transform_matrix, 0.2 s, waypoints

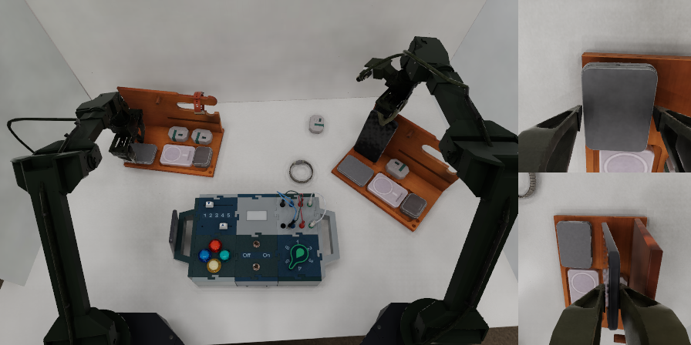R 493 -325 175, -8 7 -99, 72 -68 -10, 9. L 510 352 41, -6 0 -100, 99 -14 -6, 62. Camera -3 -1 871, 46 0 -89, -3 -100 -2
right matrix: 0.687 0.723 -0.080 0.493 0.727 -0.683 0.067 -0.325 -0.006 -0.104 -0.995 0.175; gripper: 0.009
left matrix: 0.143 0.988 -0.058 0.510 0.990 -0.143 -0.002 0.352 -0.010 -0.057 -0.998 0.041; gripper: 0.062

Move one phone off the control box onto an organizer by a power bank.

right matrix: 0.698 0.712 -0.082 0.491 0.716 -0.694 0.078 -0.328 -0.001 -0.113 -0.994 0.174; gripper: 0.000
left matrix: 0.159 0.986 -0.046 0.515 0.987 -0.159 0.000 0.348 -0.007 -0.045 -0.999 0.040; gripper: 0.051
